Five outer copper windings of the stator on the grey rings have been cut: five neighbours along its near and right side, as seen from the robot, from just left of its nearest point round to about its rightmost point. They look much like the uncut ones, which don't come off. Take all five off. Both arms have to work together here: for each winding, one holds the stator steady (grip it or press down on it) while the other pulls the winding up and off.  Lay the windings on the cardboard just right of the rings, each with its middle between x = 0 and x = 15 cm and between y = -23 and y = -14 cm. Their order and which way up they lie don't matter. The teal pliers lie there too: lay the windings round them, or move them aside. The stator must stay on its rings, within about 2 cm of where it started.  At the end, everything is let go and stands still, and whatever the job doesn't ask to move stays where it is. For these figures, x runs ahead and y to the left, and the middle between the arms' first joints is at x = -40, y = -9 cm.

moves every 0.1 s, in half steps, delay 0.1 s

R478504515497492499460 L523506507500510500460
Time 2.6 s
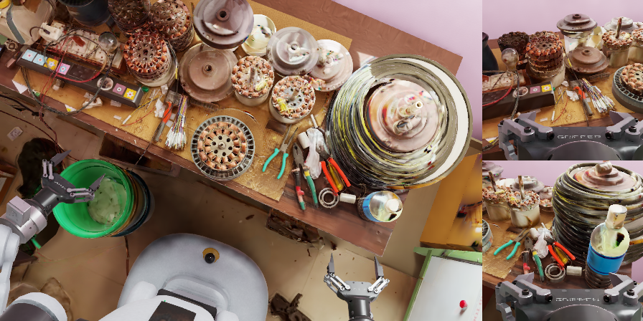C583 R569791228507557582600498493103e516752092 L407787283545557569582504443102e355742145

R453506530493484498460 L549510514499520503460
R437504541492480496460 L558514517499524503460
R436504543494480495460e575494505 L558514517498524501462e437494579
R434506544492480496462e585492511 L555516516498524501474e434486584
R452504528495484497474 L535512512499516503486
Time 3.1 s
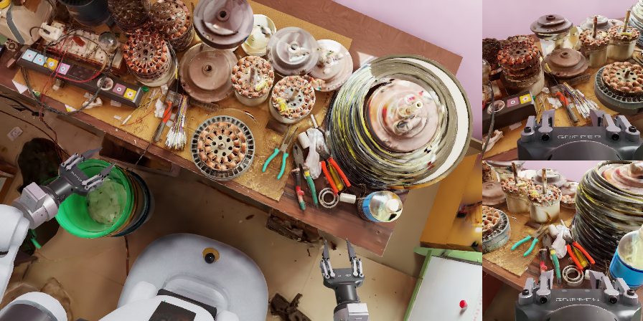C583 R556794236497563577600495507035e530750094 L420790287557558558569504428039e345743160

R453500530497484497489 L535512512498514501500
R446506536492482496500 L549512514498518501500
R434504544492478496500e688422537 L555514516499522503500e453484597
R453510523492482496500 L537512511499516503500e458474574
R452510521492482496500 L538514513499516503500
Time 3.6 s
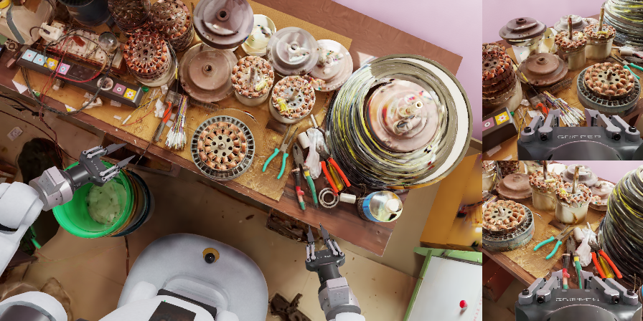C583 R543794244488567573597493522025e558742102 L431792290564560548557504418036e336742179

R446508534492482496500e634442583 L551516515498518501500
R439510538492478494500e645436611 L560516519498520501500
R459508523494484495500 L542514512498514501500e481478578
R460508525494484495500 L540514513499514503500e481468586
R448510533492482496500e577470616 L551520515499520503500
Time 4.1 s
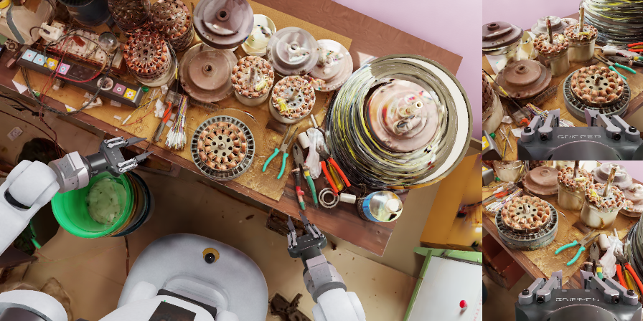C583 R530796252479572567593494536025e583732121 L444796293570561537544503410036e332740199

R444508541492480494500e579462636 L560520519501522502500
R465506530494486494500e550470599 L538518513499514503500
R460506534494484494500e540476607 L537516509499514503500e510494566
R451506539494480494500 L547520510499520503500e519506574
R441506546494478494500 L553522515499524503500
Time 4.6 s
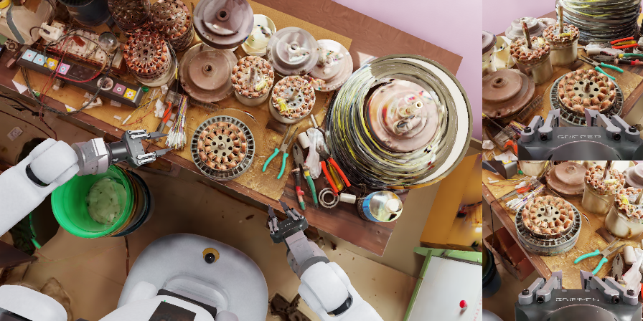C583 R518798260472576559587494549025e595726148 L457799296575562524528504404036e334740219

R460504534496484493500e520468609 L535518512498514501500
R462504533496486493500e510466604 L532518509498514501500
R451508537494484495500 L540522506499520503500
R441506546494480495500 L547522510498522501500
R462508531495488497500e493468590 L530516509498514501500
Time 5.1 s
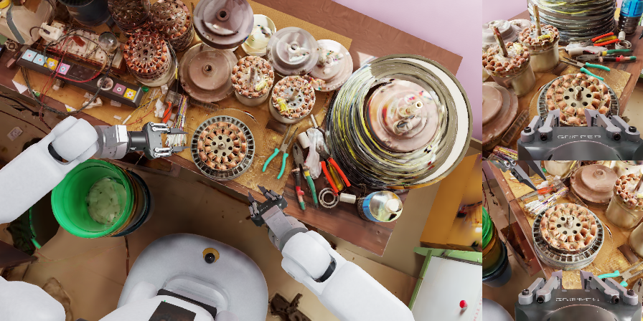C583 R504800268467580549578495562025e598720175 L468804298577563509510503401036e343747231

R464510532496488495500 L525518507499514503500e527510538
R454518534494484494500 L532522502499520503500e535512545
R439516540492482496500 L541524504498522501500
R464512530495488497500 L525518505498514501500
R469518529495486497500 L518516505501512502500
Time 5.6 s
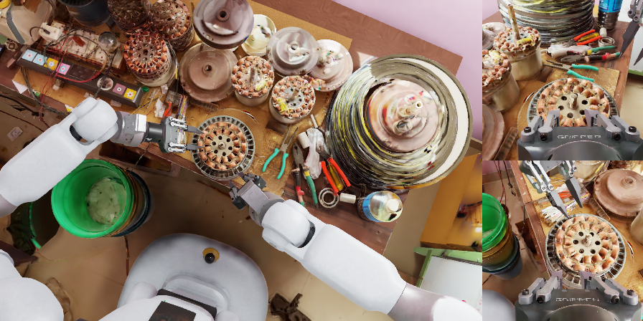C583 R493803276463583541570496571025e592715198 L476808299577564497495501400036e352752241

R464528526492484496500e464466579 L519518500501514502500
R463526529494484495500e459460582 L522516497498514501500
R474522525496486495500 L515516501498510501500
R485518517496490495500 L509510503500506500500
R489516512497492497500e473468542 L504506501
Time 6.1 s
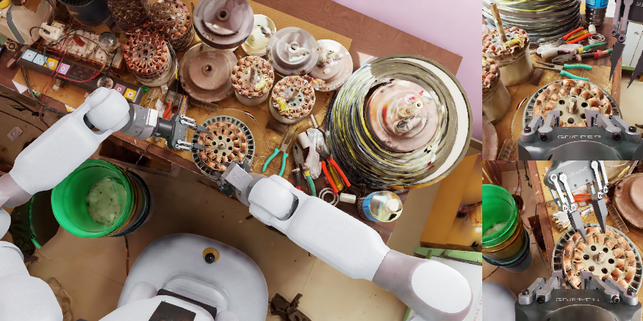C583 R484809281461586532560498580025e585709213 L480812299576564489485501401036e358754246

R490516509497492497500e473458540
R497516509497492497500
R494514508497494499500
R496512508499496498500e476466529
R493510504497496499500e470454532
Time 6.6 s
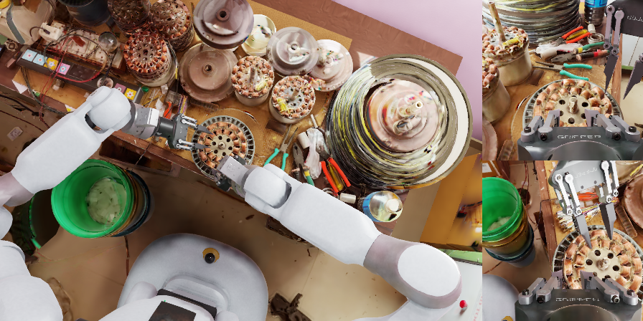C583 R481812283459587527556500583025e580703221 L480812299576564489484501401036e358754247

R500510506499494496500
R500512506499494496500
R499508504e476470522
R499502503e480470517
R503500503
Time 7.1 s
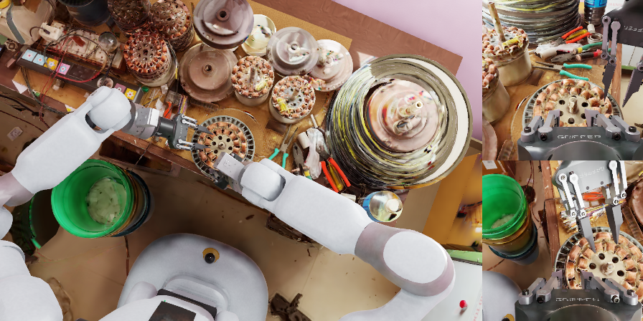C583 R481813284460588525553500585025e574697226 L480812299576564489484501401036e359754247

hold
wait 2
R495514504 L511512496
R492526507 L521522493
R492522501 L517516495
R496518501e480488517 L514514498
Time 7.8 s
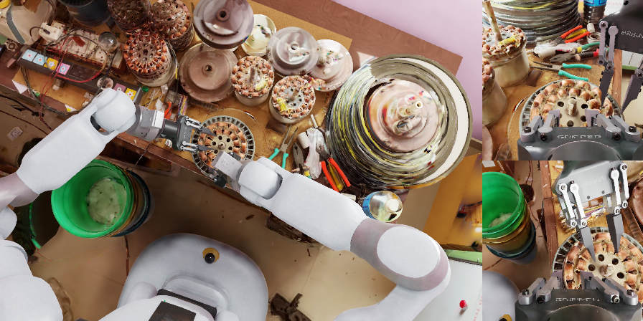C583 R480817284460588525553500585025e572697228 L483815297576564488484501401036e361756247

R494516502e476484518 L515514500
R499516503 L517516495
R499512503 L510512499
R498512501 L509510501
R497512499 L509508501
